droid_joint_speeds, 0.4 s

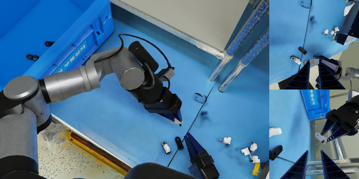R joints -29 -53 96 -93 106 58 -24, 299 -82 99, 68 73 -9, 18 -4 98, 33. L joints -53 39 -51 -86 94 62 47, 338 -33 127, -11 -66 -75, 9 -75 65, 21. Camera 121 34 1132, 25 9 -96, 32 -95 0

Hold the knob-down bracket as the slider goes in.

[0.22, -0.03, -0.11, -0.47, -0.78, -0.16, 0.60, 0.68, 0.15, 0.04, -0.24, -0.50, -0.63, -0.40, 1.02, 1.00]
